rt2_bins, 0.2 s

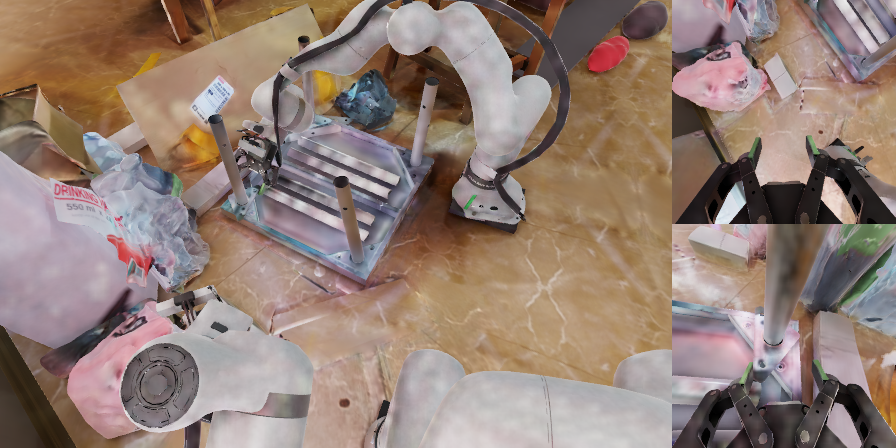R 668 -103 40, 13 79 -60, 98 -1 20, 86. L 338 419 338, 21 -20 -96, -67 -74 0, 68. Camera 100 490 1024, 22 -50 -84, -92 -40 0

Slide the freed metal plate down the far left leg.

0 133 127 128 128 128 128 0 128 128 128 128 128 128 49
